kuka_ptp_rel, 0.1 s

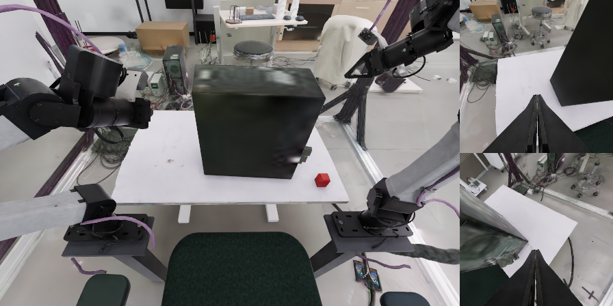R joints -13 87 90 -70 -40 -38, 343 -327 300, 45 56 -70, 62 -76 -21, 0. L joints -40 40 45 -42 -19 -17, 220 246 253, 78 -23 -58, -26 -97 4, 0. Camera -209 43 565, 67 -2 -74, -2 -100 2

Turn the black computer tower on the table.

R: PTP_REL {A1 0.07, A2 1.46, A3 0.37, A4 -0.38, A5 -2.93, A6 -3.46}
L: PTP_REL {A1 -5.09, A2 -1.42, A3 -2.96, A4 3.23, A5 -4.53, A6 -0.89}
